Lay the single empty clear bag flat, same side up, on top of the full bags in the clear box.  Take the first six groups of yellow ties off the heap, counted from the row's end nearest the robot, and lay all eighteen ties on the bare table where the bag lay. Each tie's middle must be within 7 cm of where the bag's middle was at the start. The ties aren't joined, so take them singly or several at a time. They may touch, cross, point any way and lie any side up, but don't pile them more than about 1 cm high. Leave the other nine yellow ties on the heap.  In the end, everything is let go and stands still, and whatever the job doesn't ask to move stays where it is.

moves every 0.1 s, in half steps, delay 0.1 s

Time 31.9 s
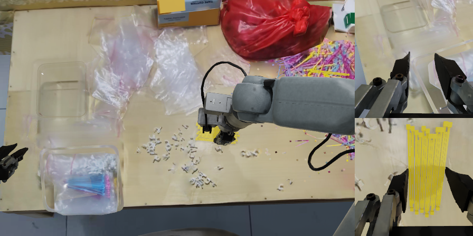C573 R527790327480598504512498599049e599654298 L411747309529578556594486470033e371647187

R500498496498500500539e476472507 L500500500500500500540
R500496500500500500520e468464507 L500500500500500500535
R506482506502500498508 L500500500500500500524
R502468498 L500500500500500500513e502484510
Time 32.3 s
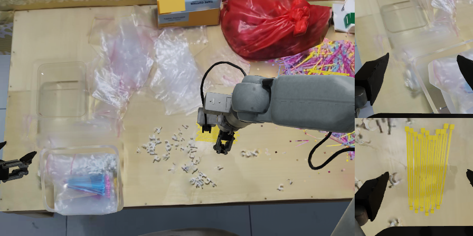C573 R527789327480598504512498599090e596650298 L411747309529578556594486470083e371647187

R500442498 Le504482510
R500422498e491428472
R498430500e481426475
R500450502
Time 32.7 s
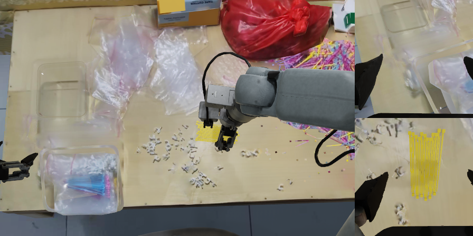C573 R526777327480598504512499599091e597642294 L411747309529578556594486470092e371645188

R502478496
R500492498
R502500496
hold
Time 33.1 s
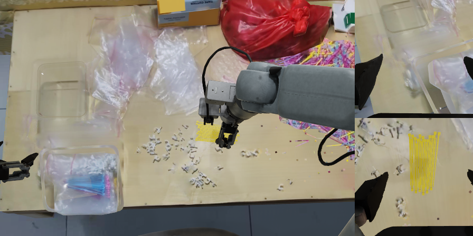C573 R526772327480598504512498599091e596637292 L411747309529578556594486470092e371645188

hold
hold
hold
hold
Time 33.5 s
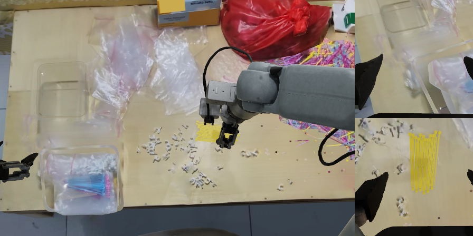C573 R527772327480598504512499599091e596637292 L411747309529578556594486470092e371645188

hold
hold
hold
hold
